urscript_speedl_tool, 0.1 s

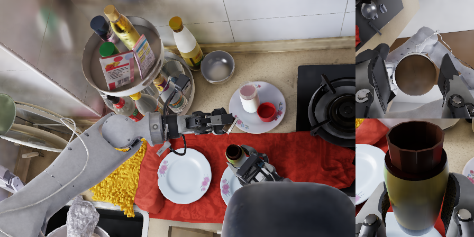R -126 1026 256, -73 13 67, 68 0 74, 54. L -116 806 289, 98 19 10, 20 -95 -22, 44. Camera 1131, -26 90 34, 96 28 0

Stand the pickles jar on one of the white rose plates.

speedl(in_tool([0.002, -0.005, 0.002, 0.00, 0.00, 0.00]), a=5) # right
rq_move(226) # right
speedl(in_tool([0.002, 0.009, -0.011, -0.11, 0.11, -0.13]), a=5) # left
rq_move(255) # left
